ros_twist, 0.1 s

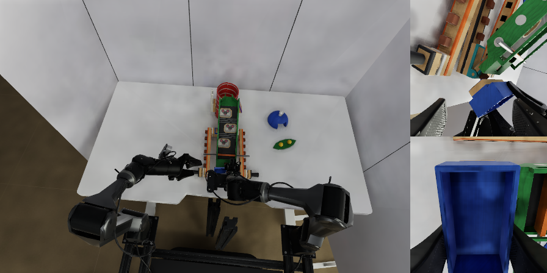R 196 -29 93, 51 1 -86, 86 3 52, 52. L 205 111 119, 26 -80 -54, 31 -45 83, 59. Camera -149 49 993, 49 3 -87, 7 -100 1

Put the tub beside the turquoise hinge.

right_twist: {linear: {x: -0.001, y: 0.005, z: 0.000}, angular: {x: 0.00, y: 0.00, z: 0.00}}
right_gripper: {position: 0.011}
left_twist: {linear: {x: 0.000, y: 0.000, z: 0.000}, angular: {x: 0.00, y: 0.00, z: 0.00}}
left_gripper: {position: 0.060}
